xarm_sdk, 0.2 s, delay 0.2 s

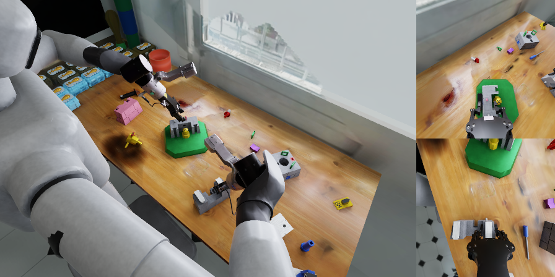R 327 -248 54, 9 39 -92, 97 -24 0, 33. L 428 59 109, 41 -26 -87, -55 -83 -1, 41. Camera 49 -447 735, 45 43 -78, 69 -73 0
right.set_servo_cartesian([327.5, -248.5, 53.9, -179.8, -23.6, 76.2])
right.set_gripper_position(402)
left.set_servo_cartesian([428.0, 58.9, 108.8, -179.5, -29.1, -34.0])
left.set_gripper_position(492)

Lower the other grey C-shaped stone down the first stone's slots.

right.set_servo_cartesian([325.9, -249.9, 82.5, -179.7, -23.6, 76.1])
right.set_gripper_position(0)
left.set_servo_cartesian([421.1, 58.7, 115.3, -178.2, -31.8, -39.6])
left.set_gripper_position(587)
